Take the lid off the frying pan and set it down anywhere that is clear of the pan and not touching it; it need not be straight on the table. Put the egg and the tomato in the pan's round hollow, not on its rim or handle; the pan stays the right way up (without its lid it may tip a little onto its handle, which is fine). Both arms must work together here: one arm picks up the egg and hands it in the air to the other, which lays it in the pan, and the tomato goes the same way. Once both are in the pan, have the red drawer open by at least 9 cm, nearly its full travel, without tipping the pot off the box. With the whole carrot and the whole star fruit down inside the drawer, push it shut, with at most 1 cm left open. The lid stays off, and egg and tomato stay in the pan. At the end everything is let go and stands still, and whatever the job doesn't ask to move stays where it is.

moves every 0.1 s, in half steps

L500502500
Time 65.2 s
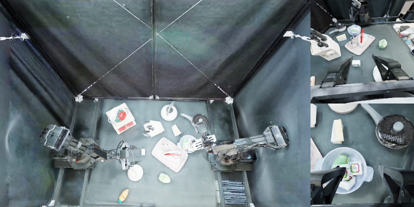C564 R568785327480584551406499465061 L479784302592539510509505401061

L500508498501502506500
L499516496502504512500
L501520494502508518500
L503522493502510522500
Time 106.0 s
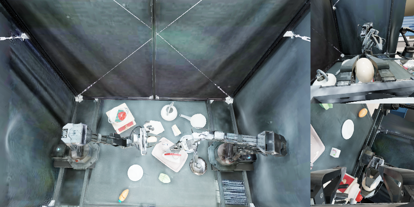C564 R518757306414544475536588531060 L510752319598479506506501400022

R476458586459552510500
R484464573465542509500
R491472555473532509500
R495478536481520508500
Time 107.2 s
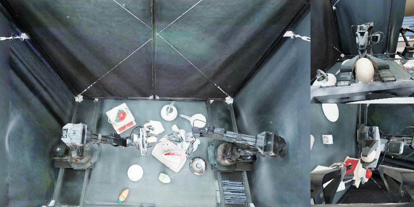C564 R515752319407536490536593503060 L510752319598479506506501400022

R500494500
hold
hold
hold
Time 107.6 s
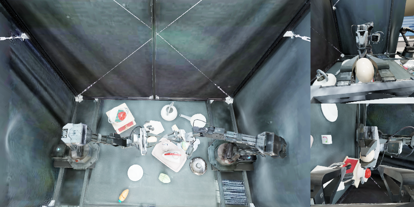C564 R515752319407536490536593502060 L510752319598479506506501400022

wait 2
L512500500
L527500501
L548496505
L560492504
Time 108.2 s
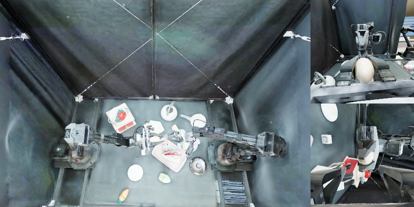C564 R515752319407536490536593503060 L516751319597478506506501400022

L545494503
L539490502
L539486502
L539484502
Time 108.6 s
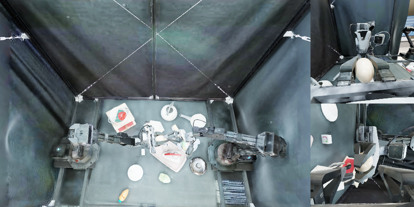C564 R515752319407536491536593503060 L523750320597479506506501400022

L531486504
L527488501
L520490500
L518490498
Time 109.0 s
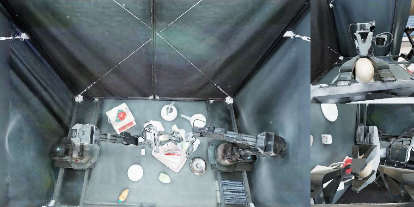C564 R515752319407536491536593503060 L527748320598479506507501400022

L518492498
L516488499
L514490499
L512490498
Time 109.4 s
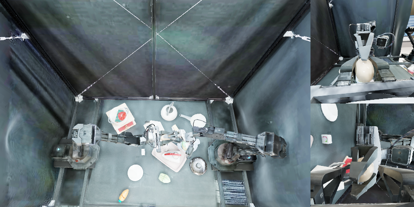C564 R515752319407536491536593503060 L530747321598479506507501400022

L508492498
L504494497
L502496498
L500496500
L502492498
L500494498
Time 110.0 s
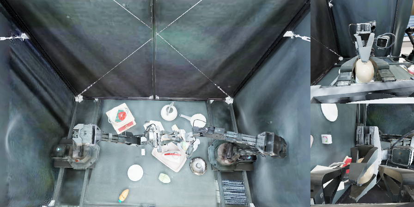C564 R515752319407536491536593503060 L531747321598479506507501400022

L499496496
L500496498
L500496498
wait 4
R500502500498500500461
R500500500500500500461
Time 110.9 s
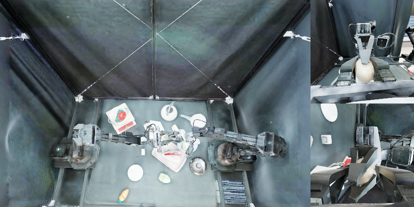C564 R515751319407535490535594502044 L531747321598479506507501400022

R502500500500500500475
R502502500500500500482
R500500502500502500482
R500502500500500500482
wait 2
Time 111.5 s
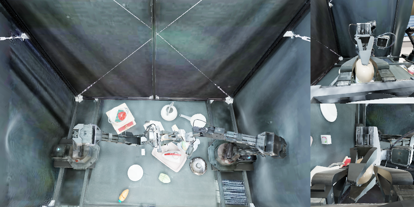C564 R515751319407535490535594502041 L531747321598479506507501400022

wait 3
R502504500
hold
hold
L500498500500500500540
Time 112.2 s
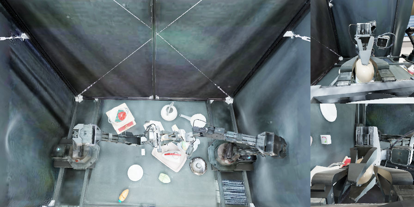C564 R515751319407535490535594502041 L531747321598479506507501400027

L500498500500500500540
L500498500500500500529
L498500500500500500509
hold
